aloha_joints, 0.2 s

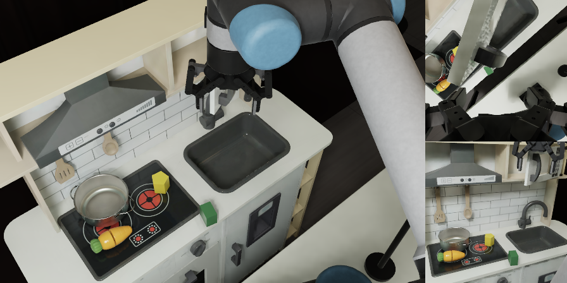R joints -203 -113 95 -71 -89 18, 335 6 324, -1 2 -100, -67 -75 -1, 85. Camera -91 380 914, 50 -40 -77, -62 -78 0
[-3.551, -1.969, 1.661, -1.247, -1.553, 0.321, 1.00]

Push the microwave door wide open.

[-3.536, -1.929, 1.593, -1.218, -1.562, 0.336, 1.00]
